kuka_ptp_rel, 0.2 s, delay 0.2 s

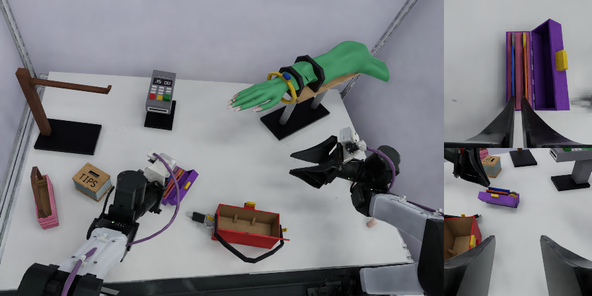R joints -6 79 31 51 -77 5, 300 -167 205, 31 95 3, 95 -31 -1, 50. L joints -17 69 18 26 15 5, 300 171 77, 76 -51 -41, -55 -83 0, 8. Camera -118 200 859, 56 -21 -80, -11 -98 18

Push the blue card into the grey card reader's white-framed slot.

L: PTP_REL {A1 0.38, A2 0.96, A3 0.35, A4 0.32, A5 0.29, A6 0.15}
L: GRIP(8.1)
